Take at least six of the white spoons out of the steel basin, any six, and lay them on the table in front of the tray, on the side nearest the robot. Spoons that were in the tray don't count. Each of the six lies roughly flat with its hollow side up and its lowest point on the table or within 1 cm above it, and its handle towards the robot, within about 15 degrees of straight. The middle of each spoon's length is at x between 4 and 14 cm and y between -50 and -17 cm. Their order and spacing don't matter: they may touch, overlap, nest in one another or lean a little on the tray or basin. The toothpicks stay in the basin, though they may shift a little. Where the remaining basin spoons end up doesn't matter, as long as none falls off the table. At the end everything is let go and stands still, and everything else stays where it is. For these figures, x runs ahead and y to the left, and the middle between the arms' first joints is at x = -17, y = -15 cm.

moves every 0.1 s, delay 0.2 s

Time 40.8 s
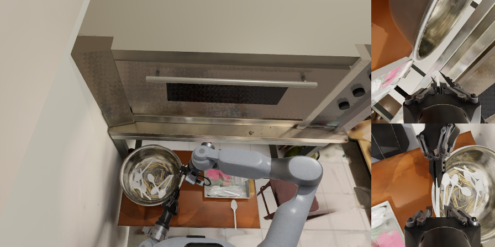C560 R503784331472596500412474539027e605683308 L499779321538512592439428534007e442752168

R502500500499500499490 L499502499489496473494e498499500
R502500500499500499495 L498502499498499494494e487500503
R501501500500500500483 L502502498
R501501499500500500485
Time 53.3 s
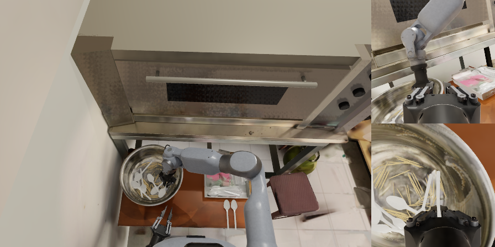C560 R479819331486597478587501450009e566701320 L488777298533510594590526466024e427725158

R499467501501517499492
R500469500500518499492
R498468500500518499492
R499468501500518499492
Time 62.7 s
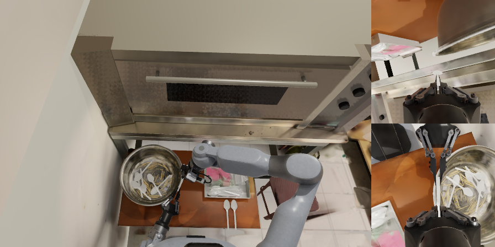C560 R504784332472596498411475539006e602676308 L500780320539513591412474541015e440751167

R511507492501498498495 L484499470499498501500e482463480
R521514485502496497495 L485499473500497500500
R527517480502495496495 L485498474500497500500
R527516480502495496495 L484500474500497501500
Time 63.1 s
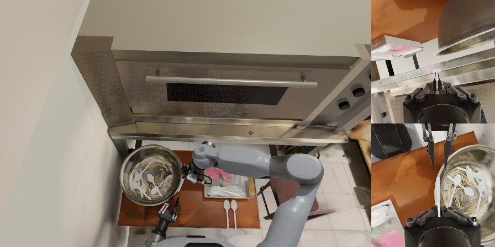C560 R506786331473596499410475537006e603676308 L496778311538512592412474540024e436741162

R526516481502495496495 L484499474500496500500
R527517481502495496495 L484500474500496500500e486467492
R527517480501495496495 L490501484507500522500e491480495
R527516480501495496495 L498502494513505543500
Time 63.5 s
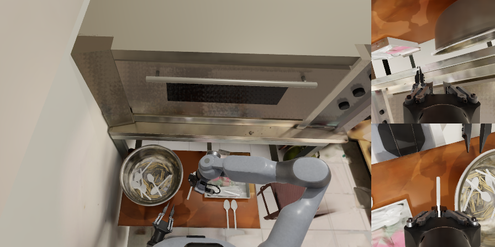C560 R517793324479598501407479529006e608676305 L490777301534510593410474535024e434729156

R526516481502495496495 L496500501515504548500
R526516481502495496495 L495499502516504549500
R526516480501495496495 L496497502517504549500e489500503
R526516480501495495495 L496497502517504548500e482500506
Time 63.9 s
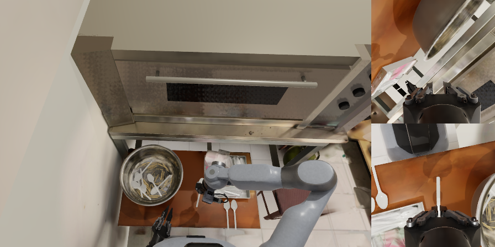C560 R527799317484599503404484522006e612676302 L489779298534512593444423530024e434724155

R526516480501495495495 L500495501517506548500
R527516480501495496495 L499496502517505548500
R527517480501495496495 L499496502516505548500
R526517479500495496495 L499496502516505548500e494501502
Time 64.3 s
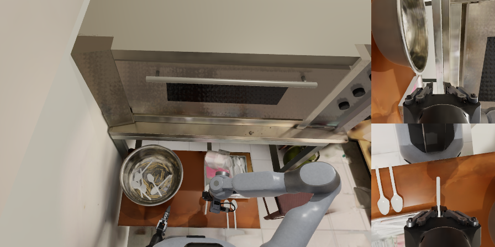C560 R537806310490599504401490514006e615677300 L488779298533512594514401507024e431724156

R526517478500495496495 L499495502517505548500e496501502
R527517479501495496495 L500496501517506548500
R516511485500497497495 L499497501510503527500
R513512487499498498495 L497498501508502523500
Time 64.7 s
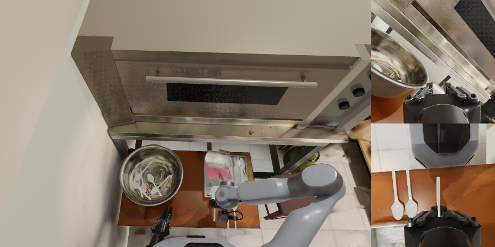C560 R547812303495600506400495506006e618678299 L488778298533511594576438481024e430724156

R513514490500498498495e503510500 L499499500510503531500e502500499
R515516487499498498495 L498499501510502530500e499500500
R509509491 L501498500506502515500
R505509495 L500498501505502512500
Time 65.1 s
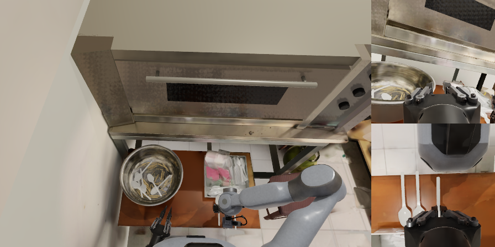C560 R553817299498600507400498502006e619680299 L488778298532511594593479471024e432724155

R503510497 L500498501506502516500
R504511497500500499495 L499498501505501515500e495501502
R503510497 L499499500504501512500e489501504
R503508497 L502498500503502509500
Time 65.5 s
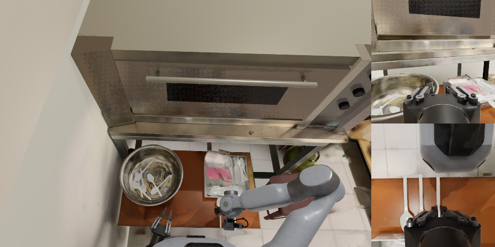C560 R554821297498600506400498501006e619683299 L488778298532510594595503468024e433725155

R503507498 L501498501503502508500
R502507499 L501498501503501508500
R502507498 L499498501503501509500
R502506498 L500498501503501507500e490501504
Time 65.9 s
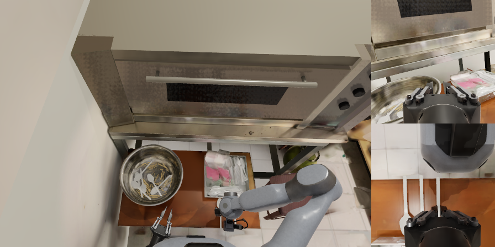C560 R555824297499600506400499501006e618685300 L488778298532511594592518466024e431725156

R502504498500500499514 L499498501502500503500e487502505
R501502499500500499513 L502498500
R501501499500500499510
hold
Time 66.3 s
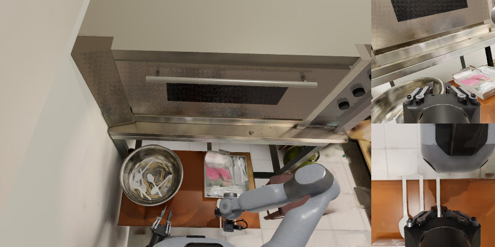C560 R555826296499600506400499501011e617686301 L487778298532510594591526467024e429725157

hold
R502500499
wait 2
R495485501499499500500
R490471504499498501500
R473463515500496503500
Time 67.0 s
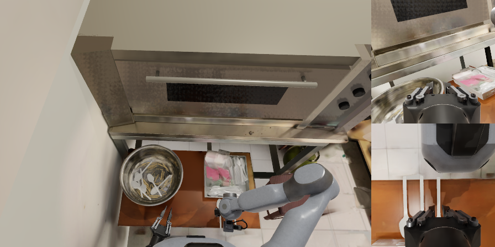C560 R556825296500600506400500501017e617685301 L488778298532510594591526467024e429725157

R462463518500495504500
R455464523501493504500
R456466523500493504500
R455467523500494504500
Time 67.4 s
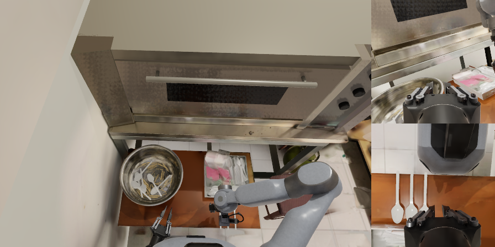C560 R545811300496600503400496495017e614678301 L488778298532510594591526466024e429725157

R456467524500494504500
R461472521500494504500
R466476520501495503500
R469483517501495503500
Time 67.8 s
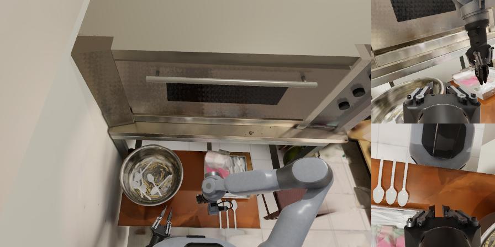C560 R527799308491600501401491486017e606672304 L488778298532510594591526467024e429725157

R468487517500495504500
R467492516499495504500
R466495516500495504500
R466497515500495505500
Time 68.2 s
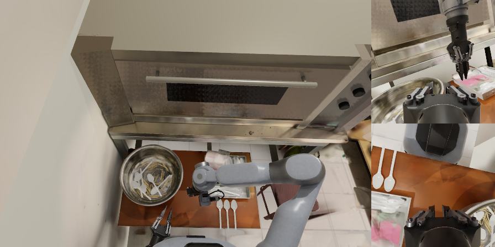C560 R515793314486599500403487479017e600670307 L488777298532510594591526467024e429725157

R467497515499494505500
R467499515500494504500
R466500516500495504500e484517511
R467506514500494505500e486524511
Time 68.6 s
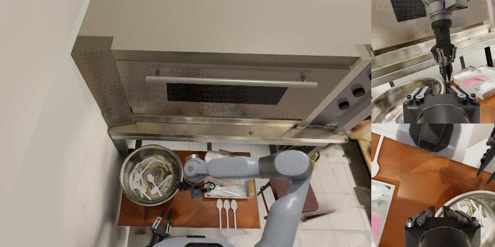C560 R502791320481598498406481471017e592673311 L488777298532510594591526467024e429725157

R469511515500494505500
R472518511499494504500
R474521511499495504500
R476524510500495504500e488533508
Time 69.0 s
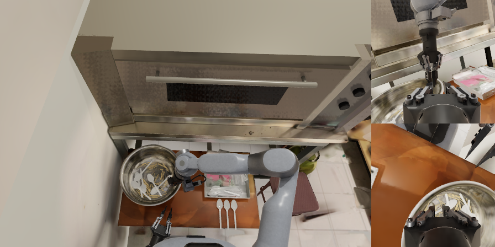C560 R489795326475597496411475463017e586681315 L488777298532510594591526467024e429725157

R477525511500495504500e489535507
R485515505499497503500
R487511506500498503500
R484512507500497503500
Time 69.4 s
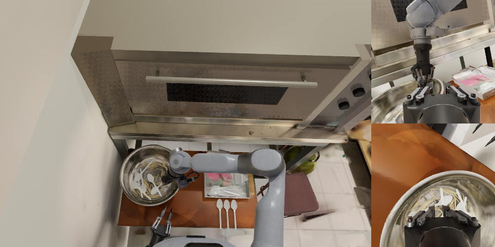C560 R480804330471595493415471456017e580692319 L488777298532510594591526467024e429725157

R484515504499497503500
R491509504e496515501
R494507504500498501500
R492506504
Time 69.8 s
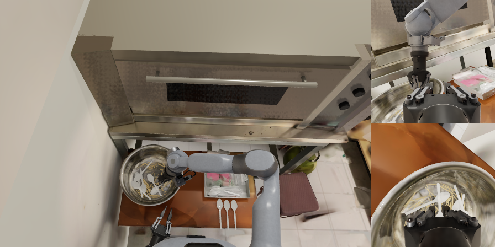C560 R475809332467594492418467453017e577697319 L488777298532510594591526467024e429725157

R491506503500498502500
R493505502
R495505502
R494504501500499501500
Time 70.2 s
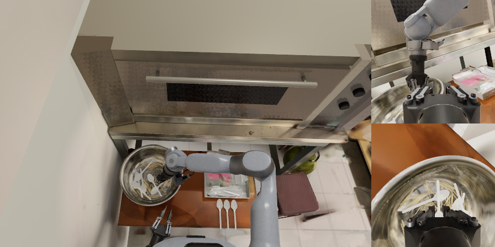C560 R472811334466594492420466451017e575701320 L488777298532510594591526467024e429725157

R495504501
R496504502500499501500
R495504501
R497502500
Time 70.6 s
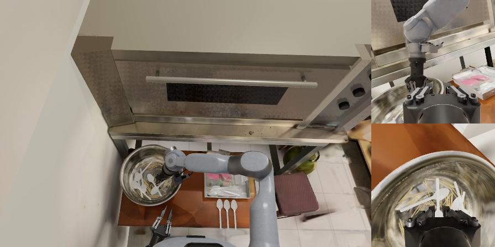C560 R470813335465593491420465450017e574702320 L488777298532510594591526467024e429725157

hold
hold
hold
R497509499
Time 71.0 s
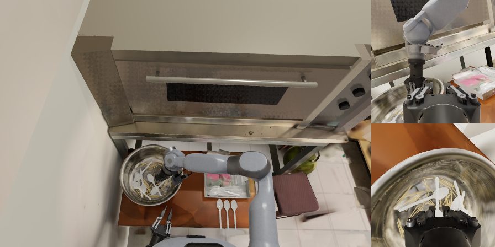C560 R469814335465593491421465450017e573703320 L488777298532510594591526467024e429725157

R494517499
R493520497
R494518498
R495514499
R496511499e491499500
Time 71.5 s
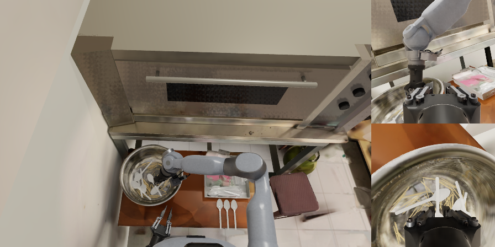C560 R467819334465593491421465450017e570707320 L488777298532510594591526467024e429725157

R497507500e492496501
R499504501
R500501502500499500483
R499500501500499501483
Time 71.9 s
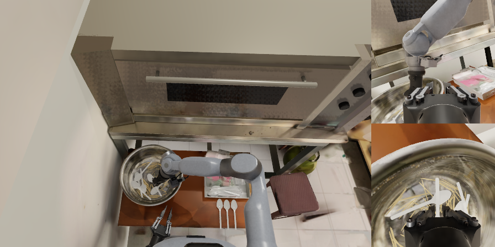C560 R466823333464593491421465450017e567708320 L488777298532510594591526467024e429725157

R500500501501500500491
R501501500500500500495
R501491499501500500495
R501481500502501500495
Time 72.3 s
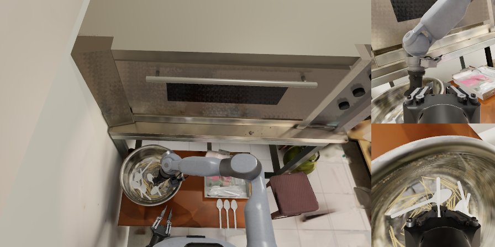C560 R465824334464593491421465449006e567708320 L488777298532510594591526467024e429725157

R504466499503506499495
R508458497503511498495
R512455493503514498495
R514456491503515499495
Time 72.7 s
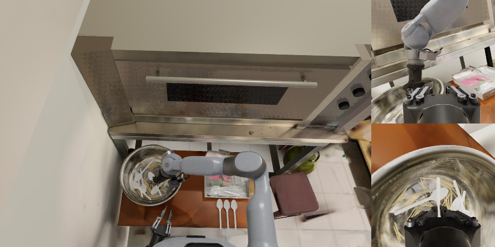C560 R467815334465594496417467454006e570702320 L488777298532510594591526467024e429725157

R516457490502516499495e527485496
R516457490502517500495e526489495
R507474492501509501495
R501490495
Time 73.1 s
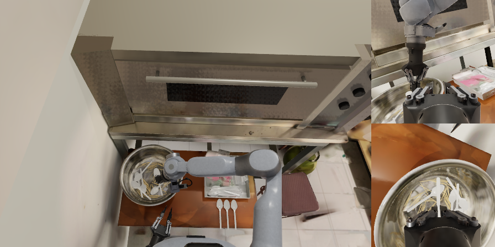C560 R474798332468594507408471475006e579693319 L488777298532510594591526467024e429725157

hold
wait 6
R513499494500501500495
R525499489500502500495
R532499486501502499495
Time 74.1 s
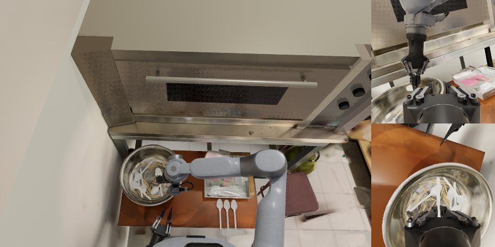C560 R476793329468594509407470479006e584691318 L488777298532510594591526467024e429725157

R532499484501502499495
R531498484500502500495
R531498485500502500495
R531498485501502500495
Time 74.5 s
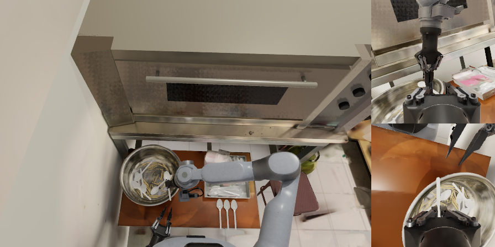C560 R488792324469594511406471482006e594690314 L488777298532510594591526467024e429725157

R531498484501502500495
R532501484500502500495
R531504484500503500495
R529510485
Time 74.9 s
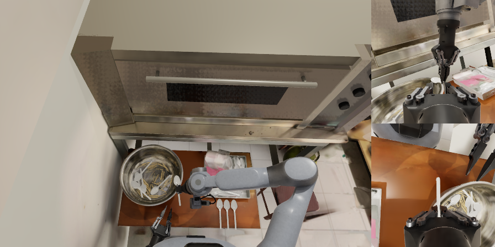C560 R500792318469594513405471485006e606688309 L488777298532510594591526467024e429725157

R528513484500502500495
R528517485500503500495
R526519483
R527520483500502500495
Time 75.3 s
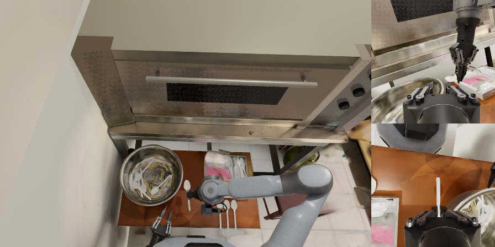C560 R512795313470594515405471489006e617689302 L488777298532510594591526467024e429725157

R527519484500503500495
R526519483499503500495
R526519484
R527519484499503500495
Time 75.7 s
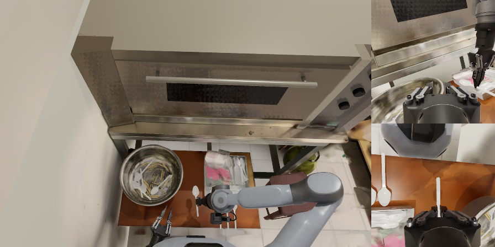C560 R523802307470594517405471491006e626692295 L488777298532510594591526467024e429725157

R528519484500503500495
R527519484500503500495
R527519483
R515511489
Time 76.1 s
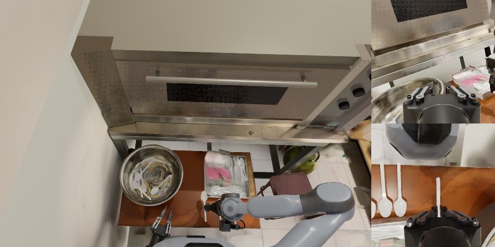C560 R533808303471594519404472494006e633695287 L488777298532510594591526467024e429725157

R512512491499502500495
R512515492
R515517490
R509510495
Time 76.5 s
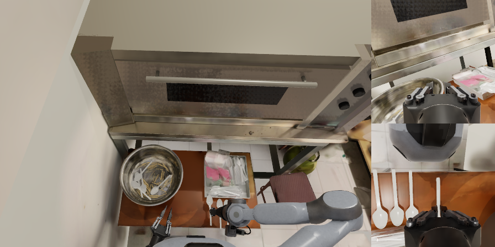C560 R541814298471594520404472496006e638697280 L488777298532510594591526467024e429725157

R504510497
R502511498
R503512497500501500495
R502510498
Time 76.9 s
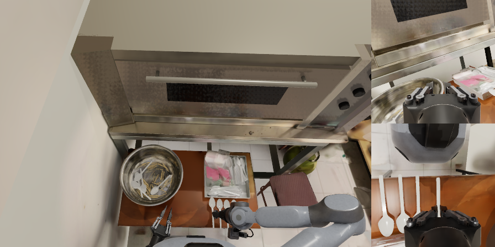C560 R544819297472594520404472497006e640698277 L488777298532510594591526467024e429725157

R501509498
R501507499
R501507499e496498507
R501507498e495497508
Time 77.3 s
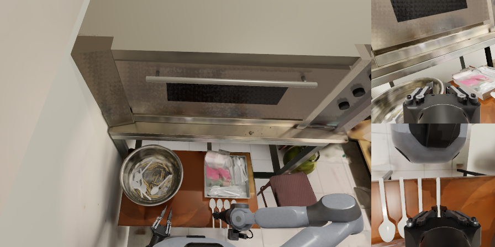C560 R545822296472594520404472498006e639700278 L488777298532510594591526467024e429725157

R502506499
R501504500500500500514
R500502501500500500513
R500501500500500500510
